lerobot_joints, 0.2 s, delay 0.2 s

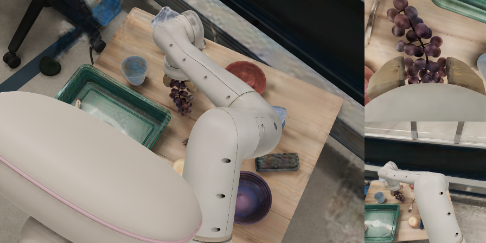R joints 18 58 50 56 -41 83 -131, 653 167 82, -1 0 -100, -21 98 1, 68. Camera 39 -147 1310, 38 19 -91, 45 -89 0
{"j1.pos": 17.8, "j2.pos": 58.5, "j3.pos": 50.2, "j4.pos": 56.4, "j5.pos": -41.3, "j6.pos": 82.7, "j7.pos": -131.3, "grip.pos": 52}

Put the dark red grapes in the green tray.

{"j1.pos": 18.4, "j2.pos": 56.8, "j3.pos": 49.0, "j4.pos": 56.5, "j5.pos": -39.9, "j6.pos": 83.0, "j7.pos": -131.8, "grip.pos": 21}
